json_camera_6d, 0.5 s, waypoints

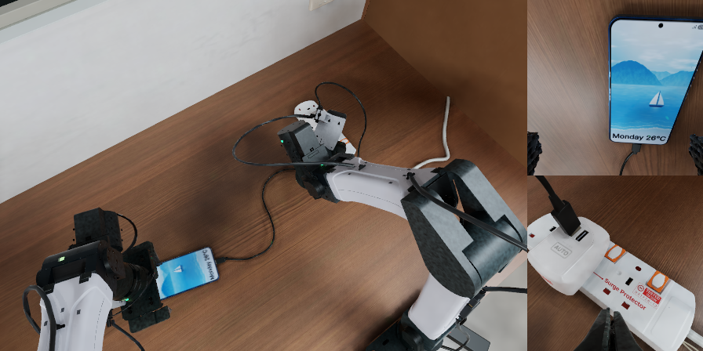R 144 -81 801, 30 -44 85, 93 31 -16, 0. L -199 215 647, 20 37 91, -35 -84 42, 89. Camera 764, 1 -44 -90
{"right": {"position": [0.144, -0.081, 0.801], "rotation": [0.195, -0.843, -0.502, 0.935, 0.315, -0.165], "gripper": 0.000}, "left": {"position": [-0.199, 0.215, 0.647], "rotation": [-0.914, 0.403, 0.037, -0.352, -0.837, 0.419], "gripper": 0.089}}

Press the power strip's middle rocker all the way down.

{"right": {"position": [0.149, -0.076, 0.793], "rotation": [0.199, -0.836, -0.512, 0.928, 0.328, -0.175], "gripper": 0.000}, "left": {"position": [-0.199, 0.215, 0.647], "rotation": [-0.914, 0.403, 0.039, -0.352, -0.838, 0.418], "gripper": 0.089}}
